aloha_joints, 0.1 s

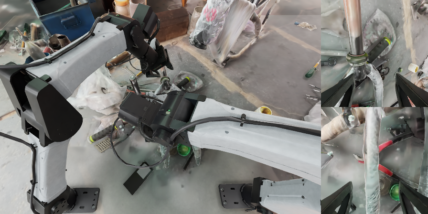R joints 63 100 81 -59 18 50, 213 -10 125, 36 2 -93, 18 -98 5, 70. L joints -30 132 128 -59 23 -45, 440 -27 157, 17 -55 -82, 9 -82 57, 59. Camera 56 0 551, 48 -2 -88, -2 -100 1
[-0.531, 2.296, 2.235, -1.021, 0.397, -0.779, 0.61, 1.098, 1.753, 1.413, -1.037, 0.315, 0.873, 0.71]

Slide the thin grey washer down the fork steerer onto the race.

[-0.511, 2.296, 2.275, -1.014, 0.381, -0.778, 0.61, 1.108, 1.722, 1.451, -1.052, 0.340, 0.888, 0.72]
